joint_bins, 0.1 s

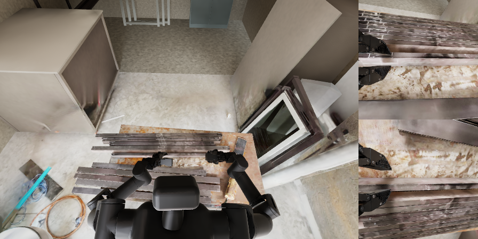R joints -16 -44 26 -94 26 8 56, 514 -235 33, 39 36 -85, 90 5 43, 42. L joints -17 33 -46 -111 -42 38 -45, 492 87 45, 56 -33 -76, -81 -3 -59, 24. Camera -85 -14 1231, 62 1 -79, 3 -100 2

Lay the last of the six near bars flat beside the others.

121 131 131 134 128 130 137 61 127 128 128 125 127 130 125 94
